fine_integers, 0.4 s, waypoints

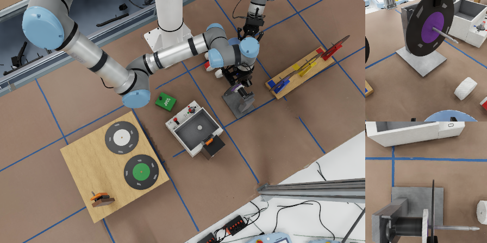R 471 133 217, 3 7 -100, -100 -2 -3, 4. L 302 302 153, 50 -44 -74, -66 -75 0, 47. Camera 787 -377 1445, -22 13 -97, 50 86 0
47073,13331,21675,-21961,21513,449,369,30195,30205,15284,25470,-9571,9765,4714

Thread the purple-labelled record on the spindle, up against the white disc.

47523,13390,21773,-21967,21498,473,1625,30194,30201,15288,25469,-9572,9763,4782
